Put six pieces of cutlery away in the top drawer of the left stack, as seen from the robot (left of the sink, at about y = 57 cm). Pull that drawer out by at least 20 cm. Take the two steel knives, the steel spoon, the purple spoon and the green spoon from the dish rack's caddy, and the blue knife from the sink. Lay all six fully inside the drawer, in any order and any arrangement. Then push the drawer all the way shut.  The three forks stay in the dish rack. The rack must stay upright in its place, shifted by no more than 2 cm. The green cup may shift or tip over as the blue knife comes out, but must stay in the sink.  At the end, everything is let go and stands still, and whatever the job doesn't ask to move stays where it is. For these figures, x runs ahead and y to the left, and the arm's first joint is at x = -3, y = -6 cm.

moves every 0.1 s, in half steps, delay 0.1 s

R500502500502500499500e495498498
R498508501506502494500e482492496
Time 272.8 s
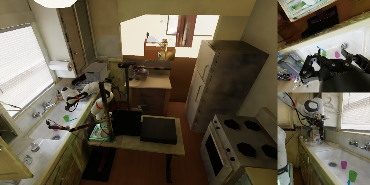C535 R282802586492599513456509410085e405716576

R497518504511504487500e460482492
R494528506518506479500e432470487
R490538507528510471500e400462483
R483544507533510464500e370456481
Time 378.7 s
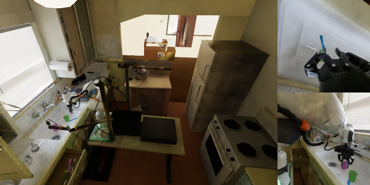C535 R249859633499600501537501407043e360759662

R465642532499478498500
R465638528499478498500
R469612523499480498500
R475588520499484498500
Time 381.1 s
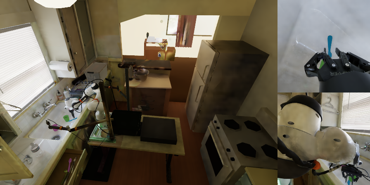C535 R245891640501600501550500413043e350776665

R497562495
R493550490496506502500
R489534488495506503500
R490524490497506504500
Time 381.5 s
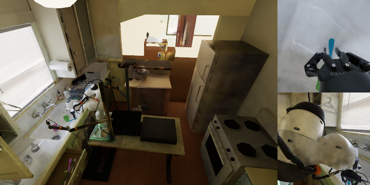C535 R246899641501600501550500414043e348779665

R490518490497506504500
R492514489497506504500
R492510489497506504500
R492510489497506504500
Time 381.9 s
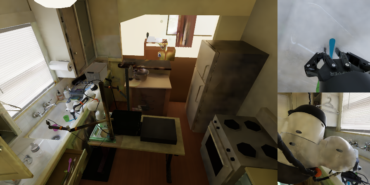C535 R245900641501600501550501414043e348780665

R493510488496506502500
R493508488496506502500
R493508488496506502500
R495508487496506502500
R495508487496506502500
R496508488496506502500
R496508488496506502500
R496508488496506502500
R496508488496506502500
R496508488496506502500
R496508488496504502500
R498508488
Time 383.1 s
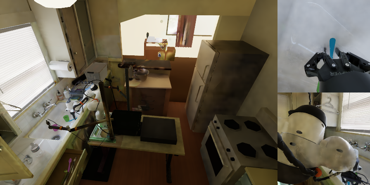C535 R245900641501600501549501413043e347780665

R499508489
R500508491
R500508491
R500504491496502502491
R500500491496502502491
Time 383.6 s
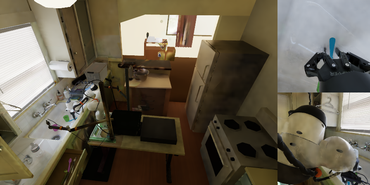C535 R244900641500600501549501413041e347780665

R500500491498500501460
R503502489497500499467
R503502489497500499469
R506504490497500499480
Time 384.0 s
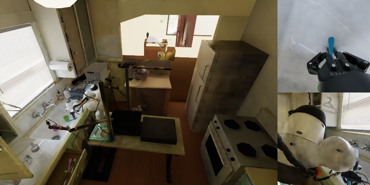C535 R244899641499600501548501413017e347780665

R506504490497500499484
R506504490497500499484
R506504490497500499484
R506504490
R506504490
R506504490
R506504490
R508496489
R509488486
R517480473497494499490
R524474460497490499490
R534470445497482499490
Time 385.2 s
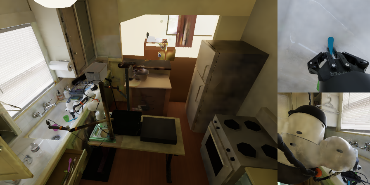C535 R244899638500600500550500413017e348780665

R543468441499476498490
R547442443502478499490
R547416452504482500490
R537376471506494499490
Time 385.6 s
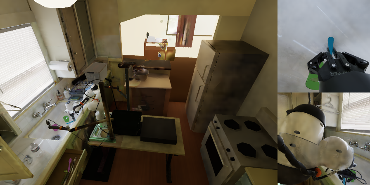C535 R247896626499600496557498418017e350778665

R532350487510504497490
R526340497508514494490
R524340503510518493490
R524370507511516492490
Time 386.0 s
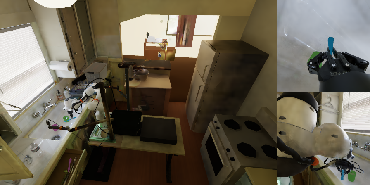C535 R246875622496600495553498415017e354770664

R527398508511512492490
R530438509510508490490
R532464510509504491490
R531480511507502492490
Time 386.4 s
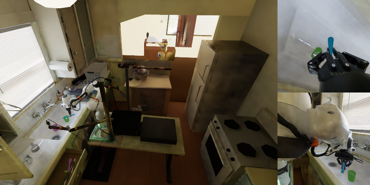C535 R245864622496600497549499413017e355763663

R531486511505500493490
R529486512505500493490
R528486510505500493490
R528486510505500493490
R527486508505500493490
R527486508505500493490
R527486508505500493490
R527486508505500493490
R525486509505500493490
R524484510506500494490
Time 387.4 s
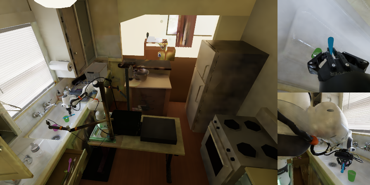C535 R247864622497600497548499412017e356762663

R516486509506500494490
R513490507505500497490
R510492506
R507492505
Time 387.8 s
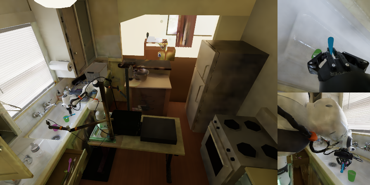C535 R248863623499600498548499412017e356760662

R507492505
R506492506
R506492506
R506492506
R506492506
R506492506
R507494505
R506496503
R505498502
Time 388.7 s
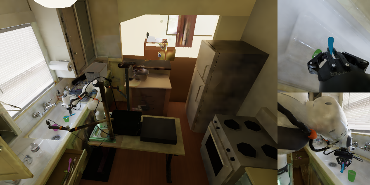C535 R249862623499600500548500412016e357759662

hold
hold
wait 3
R515474474493490495490
R531450447486480491490
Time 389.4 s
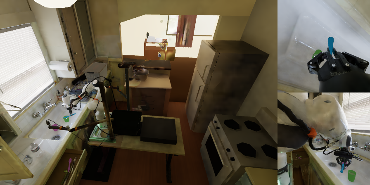C535 R250862623500600499548499412016e357758661

R550422412477468487490
R562406392473458487490
R572406375471454488490
R573412365470452491490
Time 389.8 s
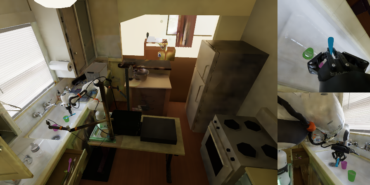C535 R259849607509599489560486422016e359756661

R573426356470450495490
R572436350470450498490
R571452344470452503490
R568462339472454506490
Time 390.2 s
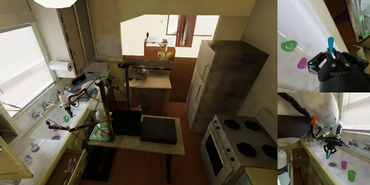C535 R271839586517597482576475440016e359756660

R563478334473456510490
R560486329475456513490
R555500323477460517490
R548510320479462520490
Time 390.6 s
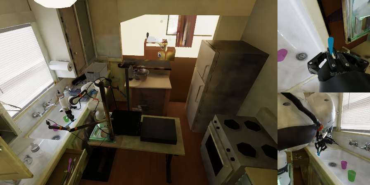C535 R284838562521595478587472460016e353759661

R540522322482466526490
R538534321486468528490
R535542320484470529490
R534546318484470529490
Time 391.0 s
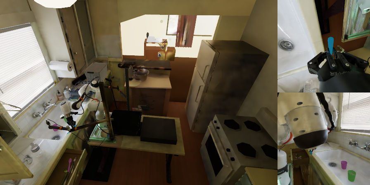C535 R295843537515596478595480477016e338761656

R527552318480468531490
R520556317479466532490
R511562317472464533490
R502566317466460534490
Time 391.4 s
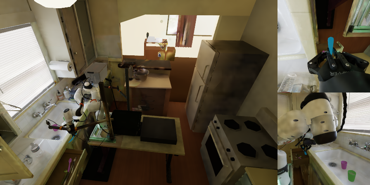C535 R303852512506596472600492496016e318763645

R491570319461458532490
R487574319456456533490
R487576316457458530490
R493578309460458526490
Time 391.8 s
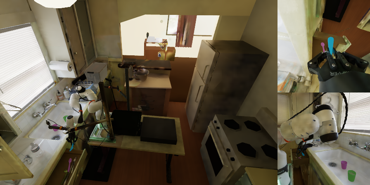C535 R303863490497591458598511517016e301769628

R497578309480474518490
R498578310498488510490
R497572322521506505490
R493568336536518503490e457528264
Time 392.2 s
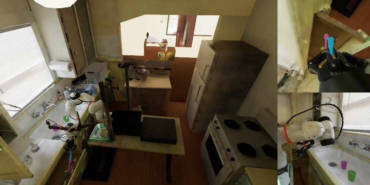C535 R302874468494590456595519526016e290779606

R495564351545526499490e482510255
R491558362551530498490
R488562372552532499490
R484572381552532499490
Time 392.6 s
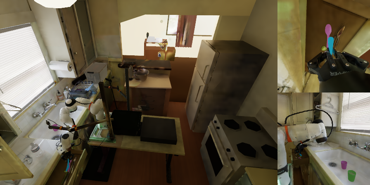C535 R302881450490598481598513517017e288781575

R488586411538524500490
R495602439526516497490e545546369
R501608472514508497490e532546419
R500604496509506495490
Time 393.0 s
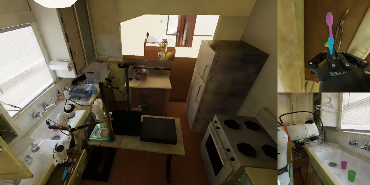C535 R300887438487599498599513509017e293782553

R504582500503502494490
R510562497501500493490
R513550495
R517544493
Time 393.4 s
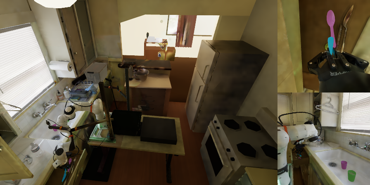C535 R298891439487599499599513507017e294784551

R518544495502498495518
R518544495502498495518
R520544494502498495518
R520544496502496495510
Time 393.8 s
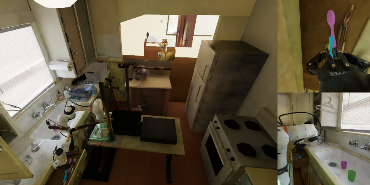C535 R298891439488599499599512507034e294784551

R520544496
R520544496
R520544496
R520544496
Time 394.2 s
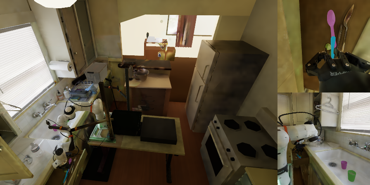C535 R298892439488599500599512507035e294784550

R518542495
R511532494
R504516495
R498506496
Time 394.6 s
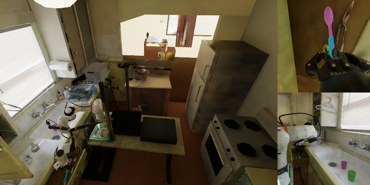C535 R300896438490599500599510508035e295786549

R499506498
R499506498
R500506500
R500506500
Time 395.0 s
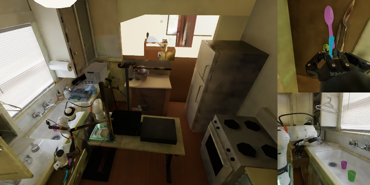C535 R300896438490599500599510508035e295786549

R500506500
R500506500
R500506500
R501478502497502499500
R502448504
R507426526480512493491
R512408548465522489491
R514410577452530487486
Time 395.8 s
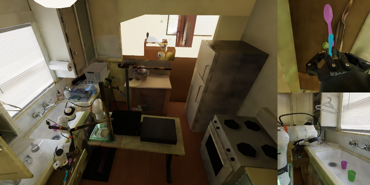C535 R301891436494600493600506504025e293786555

R516418598448534487493
R525424605445534486487
R535426604444534485492
R544424599446534484485e496478684
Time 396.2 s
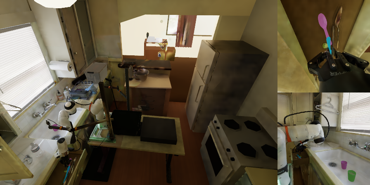C535 R301882447499594466599496486011e287784578

R552426597448536483491e510488674
R583436596461538478492
R613442596475540475500
R641448590491538471500
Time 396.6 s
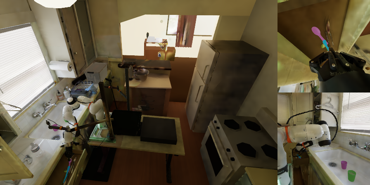C535 R309875459500585447593481470001e287784600

R655452582500536470500
R654458580507536471500e513474545
R647460580511538474500e513474536
R629476576515544481500
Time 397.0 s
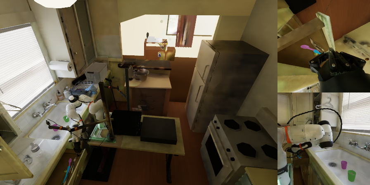C535 R333871469509585448582464455001e289785607

R611490576518548491500
R565522558518554508500
R529544537518556525500e483484418
R494556514515556533500e481484388
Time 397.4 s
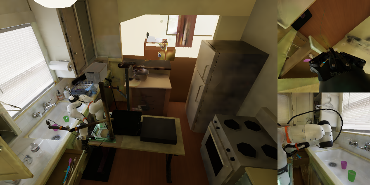C535 R347876479500591458568469433001e288785603

R476562502514554535500
R457538496507538530500
R444516494501526522500
R441496495496516514500
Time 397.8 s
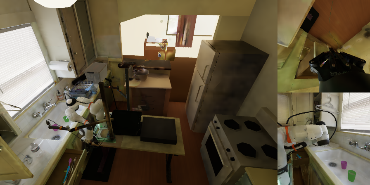C535 R346886480482593468557483419001e286785590

R441486504494512510500e502464521
R447484508493508508500e503462526
R456480510493504508500
R456480508493502508500
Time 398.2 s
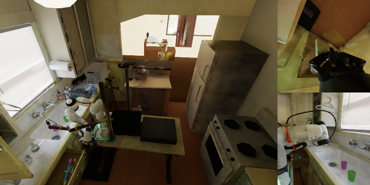C535 R340886480479593469554484417001e286784590

R455480508493502508500
R433482511494504510500
R412482513495506512500
R378482518495514516500
